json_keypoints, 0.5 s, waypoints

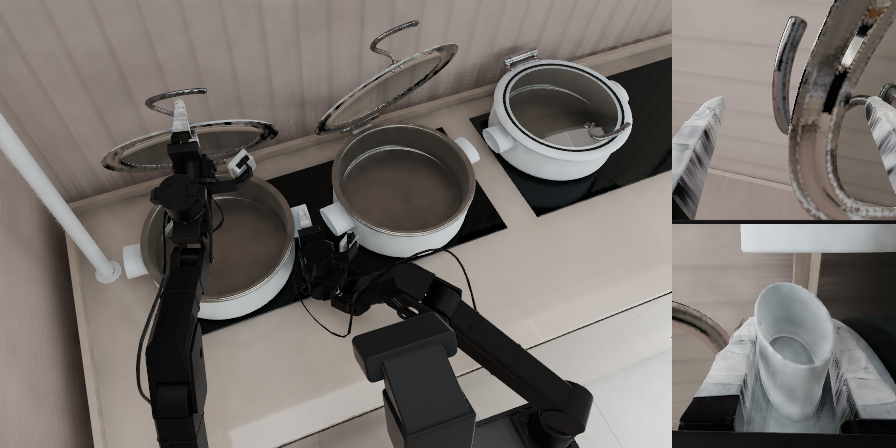R 544 5 78, 99 -6 -14, -14 0 -99, 42. L 572 181 431, 96 -17 22, 22 -4 -97, 89. Camera -111 148 1120, 51 -17 -84, -32 -95 0
{"right": {"points": [425.6, 13.1, 95.1, 548.5, 5.5, 108.9, 539.8, 5.4, 47.8]}, "left": {"points": [456.4, 201.9, 403.9, 583.4, 178.9, 377.7, 559.6, 183.6, 483.6]}}

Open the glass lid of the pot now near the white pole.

{"right": {"points": [422.6, 17.2, 95.0, 542.5, 8.5, 88.4, 539.8, 8.6, 68.6]}, "left": {"points": [480.7, 204.4, 402.8, 611.1, 181.5, 380.6, 576.1, 187.9, 495.9]}}
